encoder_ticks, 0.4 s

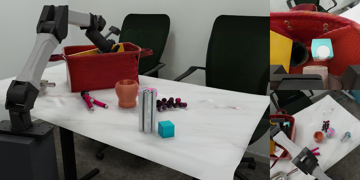R joints -6 137 125 -47 28 40, 549 -111 91, 41 -51 -76, -80 -60 -2, 57. Camera -736 -593 432, 91 26 -32, 27 -96 -1
1982,3603,3470,1510,2365,2499,57

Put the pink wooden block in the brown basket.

1983,3624,3474,1514,2371,2497,16
